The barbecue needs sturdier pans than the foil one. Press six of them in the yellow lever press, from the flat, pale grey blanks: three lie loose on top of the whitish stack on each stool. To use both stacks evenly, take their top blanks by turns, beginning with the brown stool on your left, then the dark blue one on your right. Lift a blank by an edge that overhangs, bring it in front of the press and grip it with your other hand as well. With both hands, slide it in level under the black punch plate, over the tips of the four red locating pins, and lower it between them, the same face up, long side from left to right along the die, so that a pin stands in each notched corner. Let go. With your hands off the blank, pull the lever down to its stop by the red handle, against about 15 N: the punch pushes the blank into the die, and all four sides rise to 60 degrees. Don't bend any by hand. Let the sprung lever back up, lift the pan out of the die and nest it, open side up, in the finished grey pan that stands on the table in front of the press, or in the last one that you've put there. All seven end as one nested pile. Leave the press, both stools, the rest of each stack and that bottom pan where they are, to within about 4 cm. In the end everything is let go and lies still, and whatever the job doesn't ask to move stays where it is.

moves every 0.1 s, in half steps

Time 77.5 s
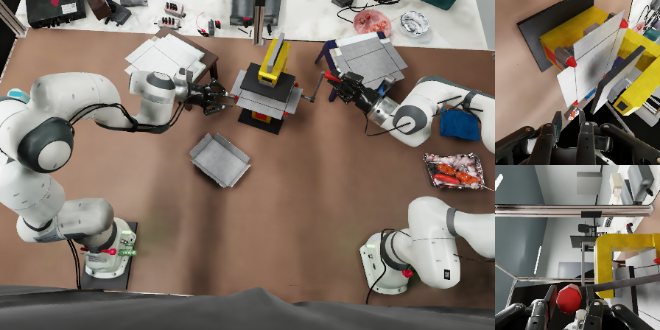C570 R575730416425500566500600500035e687673298 L490762410588546509527435571026e383660327

R500500500499500502460
R497502489499498502469
R494504480499496502474
R484512453499494502474
R473518428499490502474
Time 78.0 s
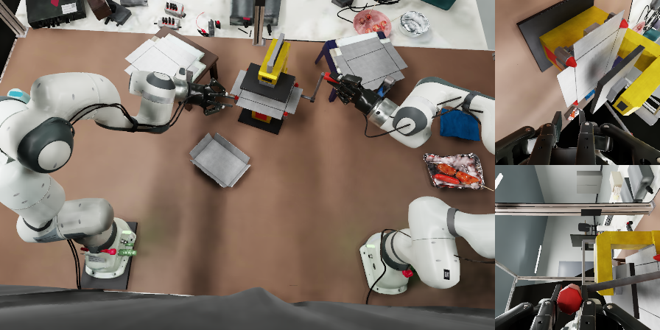C570 R574731414424500565500600500026e688674298 L490762410588546509527435571026e383660327

R476518434500490500490
R473526425500490500490
R470534421500488500490
R467542412498486499490
R473536428498488499490e511506490
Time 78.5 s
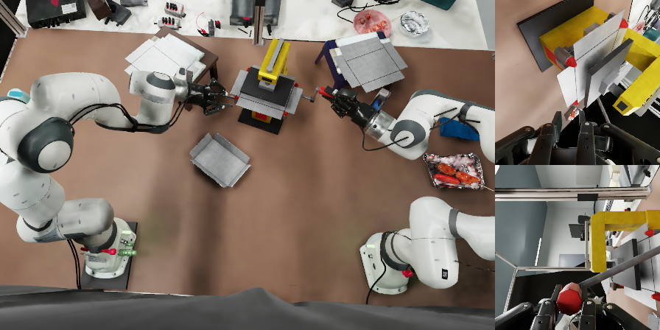C570 R569735402420500560499600499027e690675295 L490762410588546509527435571026e383660327

R473544428499488497490e506504494
R472552427500488496490
R468562418500486496490
R473552432500488496490
R474558435500486496490
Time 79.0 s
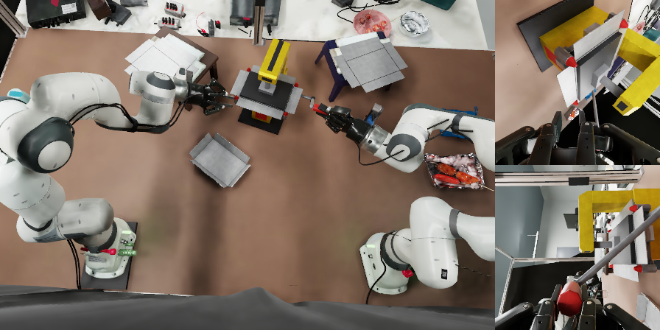C570 R565743390417502556500600498027e691675294 L490762410588546509527435571026e383660327

R474562438500486496490
R471574431501486494490
R471576429498486492490
R466600417496482488490e485500540
R462618407493480484490e476496551
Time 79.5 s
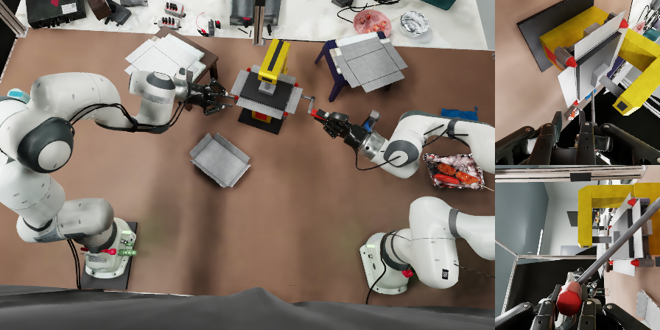C570 R564746387417498555498600501027e691676296 L490762410588546509527435571026e383660327

R466612414492480486490
R463626410490480482490
R468610425490482482490
R468626422489480479490
R468640422490478478490
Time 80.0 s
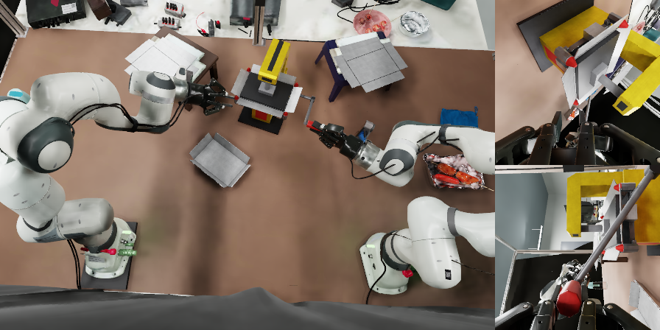C570 R561754381415497553497600500027e692678301 L490762410588546509527435571026e383660327

R470630430490478478490
R471638431491478476490e443490580
R473642440492478474490e442498589
R476650443494478475490
R478636452493480477490
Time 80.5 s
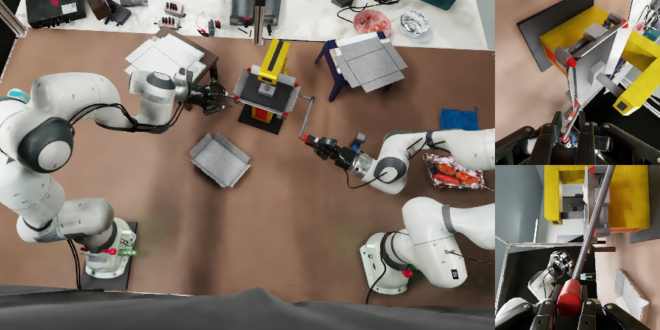C570 R559770373413500549499600498026e689681312 L490762410588546509527435571026e383660327

R482628461493482477490
R485614467495484478490
R486604473496486479490
R487596476495486481490
R487590478495486481490
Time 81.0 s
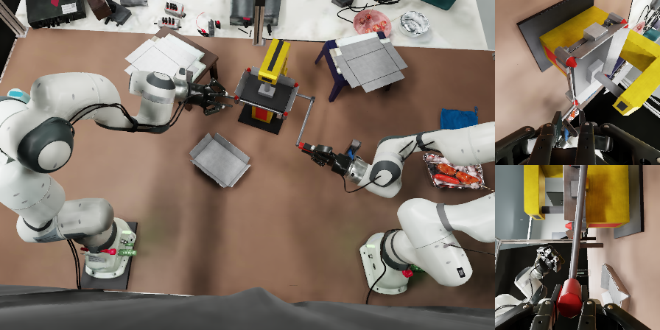C570 R558781371412503547502600497027e686685321 L490762410588546509527435571026e383660327

R489584479496488484490
R489580479496488484490
R489582479494488482490
R489588479492488481490
R489594479491488480490
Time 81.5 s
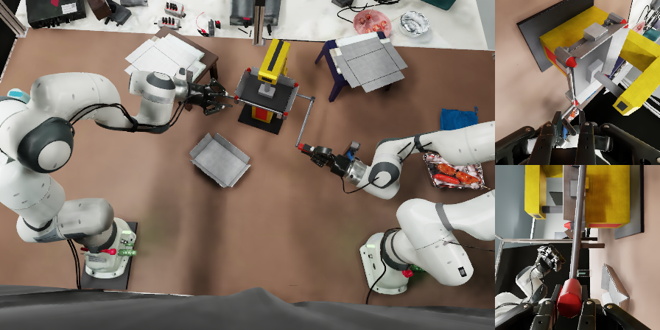C570 R558782371412500547500600500026e686687323 L490762410588546509527435571026e383660327

R491600480490488478490
R491600480488486477490
R491600480488486477490
R491600480488486474490
R491600480488486474490
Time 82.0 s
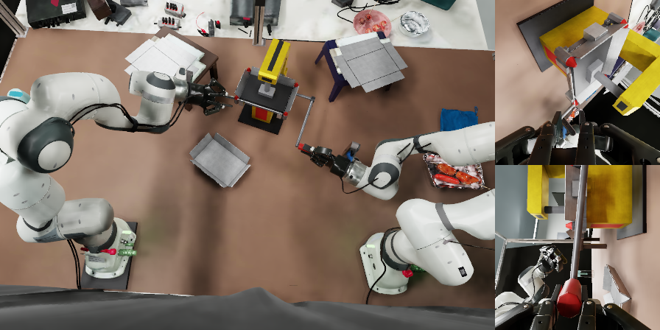C570 R558782371412498547499600501026e687689324 L490762410589546509527435571026e383660327

R491600480487486476490
R491600480487486476490
R491600480487486476490
R491600480485486475490
R491590483487486476490
R493580484489486479490
R493550491492486486490
R497522498495486492490
R500480504496488495490
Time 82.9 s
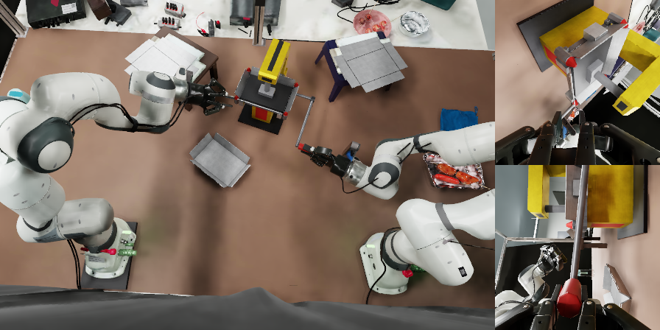C570 R558781371411498546499600501026e687688323 L490762410589546509527435571026e383660327

R503438514497488498490
R510396527497494498490
R514372539498498496490e458382372
R520368556497506493490e461392367
R525378567495510492490
